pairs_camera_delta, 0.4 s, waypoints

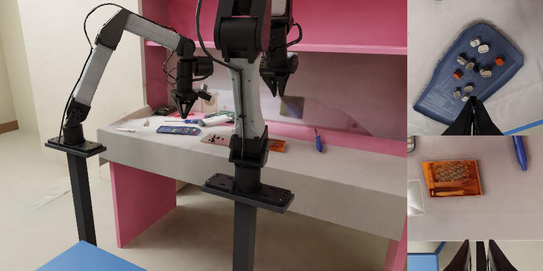R 214 -125 937, 17 81 56, 86 15 -49, 18. L -71 -76 1201, -3 95 31, 49 28 -83, 5. Camera 373, 0 -95 -31

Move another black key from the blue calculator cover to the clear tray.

R: position x=+0 y=+1 z=+0 rotation rx=+0.0 ry=+0.4 rz=+0.0 grip=-1 | L: position x=+30 y=-10 z=-35 rotation rx=+2.4 ry=+13.6 rz=-4.8 grip=-5
